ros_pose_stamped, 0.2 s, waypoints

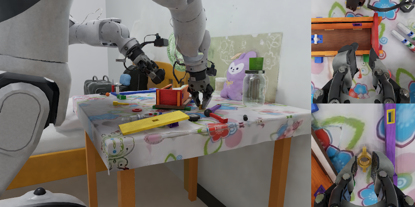R 512 -69 16, 31 16 -94, 50 -87 1, 24. L 373 15 109, 52 -48 -70, -68 -74 0, 18. Camera -22 -813 207, 41 89 -20, 91 -42 0
right_pose: {position: {x: 0.5124, y: -0.0690, z: 0.0164}, orientation: {x: -0.951, y: -0.254, z: -0.171, w: 0.039}}
right_gripper: {position: 0.0242}
left_pose: {position: {x: 0.3729, y: 0.0149, z: 0.1095}, orientation: {x: 0.860, y: -0.335, z: 0.357, w: 0.141}}
left_gripper: {position: 0.0178}

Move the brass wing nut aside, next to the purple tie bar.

right_pose: {position: {x: 0.5130, y: -0.0662, z: 0.0166}, orientation: {x: -0.950, y: -0.255, z: -0.172, w: 0.040}}
right_gripper: {position: 0.0119}
left_pose: {position: {x: 0.3729, y: 0.0150, z: 0.1093}, orientation: {x: 0.861, y: -0.335, z: 0.357, w: 0.141}}
left_gripper: {position: 0.0179}
